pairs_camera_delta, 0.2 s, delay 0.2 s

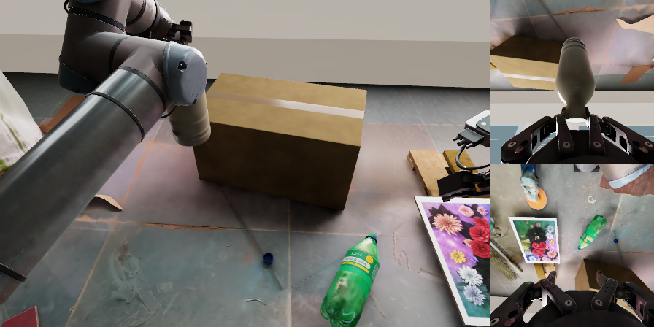R 388 54 557, 8 31 95, -100 0 8, 88. L -158 -275 722, 17 -9 98, -98 -9 16, 41. Camera 866, -5 -72 -69

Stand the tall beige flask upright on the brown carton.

L: position x=+29 y=-28 z=+22 grip=-40
